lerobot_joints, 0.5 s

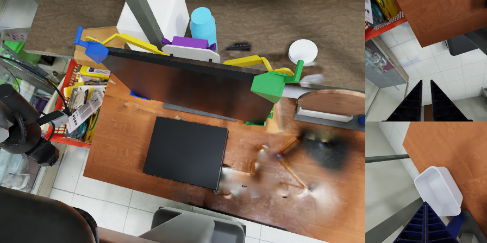R joints -19 -66 31 -68 -33 32 67, 428 -617 89, 48 -44 -76, -55 52 -65, 4. L joints -72 100 -85 -135 92 76 59, 157 340 216, -24 10 -97, -38 -93 0, 17. Camera 179 -173 854, 22 23 -95, 18 -96 -20
{"right_j1.pos": -19.1, "right_j2.pos": -66.4, "right_j3.pos": 30.6, "right_j4.pos": -68.0, "right_j5.pos": -32.9, "right_j6.pos": 31.8, "right_j7.pos": 67.3, "right_grip.pos": 4, "left_j1.pos": -72.0, "left_j2.pos": 100.4, "left_j3.pos": -84.9, "left_j4.pos": -135.4, "left_j5.pos": 91.6, "left_j6.pos": 75.7, "left_j7.pos": 59.0, "left_grip.pos": 17}

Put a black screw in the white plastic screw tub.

{"right_j1.pos": -24.2, "right_j2.pos": -61.3, "right_j3.pos": 34.1, "right_j4.pos": -56.1, "right_j5.pos": -36.3, "right_j6.pos": 27.0, "right_j7.pos": 61.3, "right_grip.pos": 0, "left_j1.pos": -72.0, "left_j2.pos": 100.4, "left_j3.pos": -84.9, "left_j4.pos": -135.4, "left_j5.pos": 91.6, "left_j6.pos": 75.7, "left_j7.pos": 59.0, "left_grip.pos": 17}
